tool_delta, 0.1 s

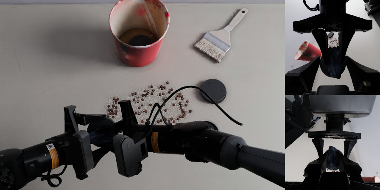R -92 678 191, -88 46 16, -14 -56 82, 26. L -97 694 204, 73 51 46, 12 56 -82, 73. Camera 850, -1 92 40, 100 1 0

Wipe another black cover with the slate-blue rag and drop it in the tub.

R485503479499497500474 L495500500500498500459
